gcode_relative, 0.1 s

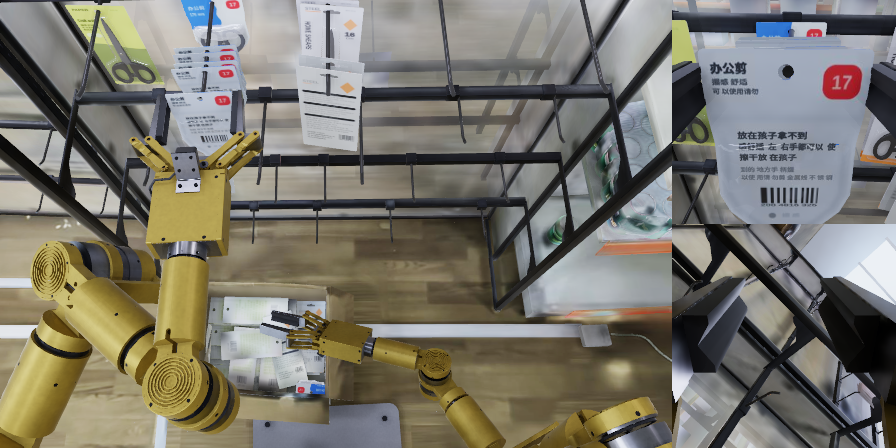R 327 99 596, 31 93 -20, -61 36 71, 43. L 496 112 1251, 99 0 -17, 0 -100 0, 83. Camera 68 -50 1909, 35 -1 -94, -5 -100 -1

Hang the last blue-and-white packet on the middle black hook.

T1 G91 G1 X0.0 Y0.0 Z0.0 A0.0 B0.0 C0.0 S44.7
T2 G91 G1 X0.3 Y0.9 Z1.0 A0.0 B-0.2 C0.1 S70.7
